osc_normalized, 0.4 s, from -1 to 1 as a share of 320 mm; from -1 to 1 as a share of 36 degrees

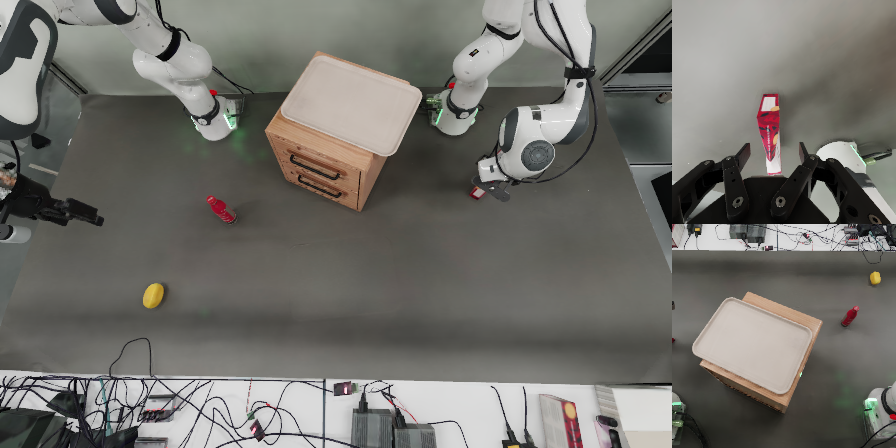R 328 52 141, -38 19 -90, -58 -81 7, 79. Camera 841 -464 1046, -34 -4 -94, -1 100 -4

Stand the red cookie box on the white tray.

[-0.119, 0.136, 0.007, 0.131, 0.051, -0.018, -0.80]
